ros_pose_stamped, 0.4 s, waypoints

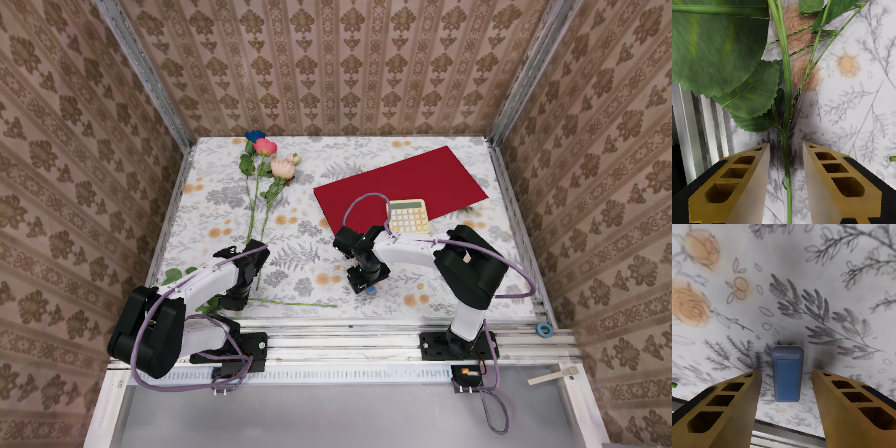R 177 -71 18, -1 -1 -100, 49 -87 0, 46. L 135 312 17, 4 36 -93, 100 -7 1, 28. Camera -175 7 948, 51 1 -86, 0 -100 -2
right_pose: {position: {x: 0.1766, y: -0.0705, z: 0.0184}, orientation: {x: 0.968, y: 0.251, z: -0.004, w: 0.003}}
right_gripper: {position: 0.0457}
left_pose: {position: {x: 0.1346, y: 0.3124, z: 0.0165}, orientation: {x: -0.720, y: -0.669, z: -0.139, w: 0.123}}
left_gripper: {position: 0.0277}

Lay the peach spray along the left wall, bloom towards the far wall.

right_pose: {position: {x: 0.1774, y: -0.0849, z: 0.0658}, orientation: {x: 0.968, y: 0.253, z: 0.000, w: -0.002}}
right_gripper: {position: 0.0462}
left_pose: {position: {x: 0.1214, y: 0.3136, z: 0.0522}, orientation: {x: -0.720, y: -0.672, z: -0.127, w: 0.115}}
left_gripper: {position: 0.0283}
